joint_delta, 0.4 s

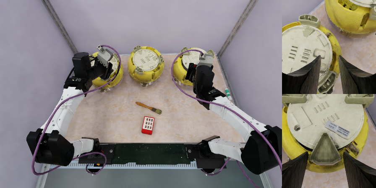R joints 19 70 45 9 31 6, 387 -262 232, 94 -21 -25, -21 -98 3, 60. L joints -6 73 64 -16 24 26, 390 212 270, 79 -48 -39, -59 -77 -24, 30. Camera -109 19 852, 50 3 -87, 1 -100 -4

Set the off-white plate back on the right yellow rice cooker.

R507510479523500502460 L500500500500502500501
